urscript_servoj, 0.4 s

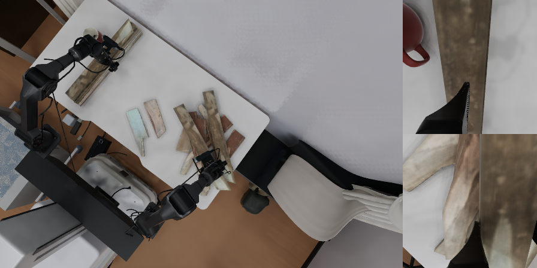R joints -18 126 -63 2 30 -82, 339 -403 74, 1 -1 -100, 90 -43 1, 62. L joints 2 135 -101 2 60 0, 453 315 130, -3 1 -100, -1 -100 -1, 89. Camera 356 -325 1443, 7 5 -100, 59 -81 0
servoj([-0.3060, 2.2060, -1.1062, 0.0343, 0.5228, -1.4284]) # right
rq_move(96) # right
servoj([0.0346, 2.3620, -1.7632, 0.0408, 1.0485, -0.0065]) # left
rq_move(27) # left

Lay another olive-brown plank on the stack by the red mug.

servoj([-0.0247, 2.0457, -0.9116, 0.0409, 0.4915, -0.9333]) # right
rq_move(200) # right
servoj([-0.1668, 2.2974, -1.6320, 0.0382, 0.9957, -0.3142]) # left
rq_move(25) # left
